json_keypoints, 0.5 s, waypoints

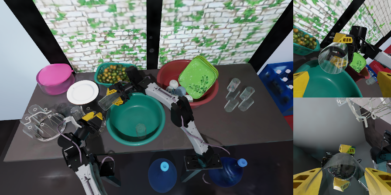R 314 190 276, -44 88 -15, -35 -33 -88, 57. L 200 258 302, 86 -51 8, -44 -64 63, 93. Camera -197 4 995, 57 -1 -82, -6 -100 -3
{"right": {"points": [366.5, 84.1, 294.3, 327.5, 203.1, 309.7, 300.1, 177.6, 241.9]}, "left": {"points": [97.5, 319.1, 291.9, 175.5, 222.1, 337.7, 225.2, 293.9, 266.0]}}

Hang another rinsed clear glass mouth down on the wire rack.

{"right": {"points": [360.0, 86.9, 301.2, 309.5, 197.2, 301.7, 296.6, 185.5, 269.8]}, "left": {"points": [96.9, 318.6, 293.7, 174.4, 220.6, 338.9, 224.9, 294.1, 268.0]}}
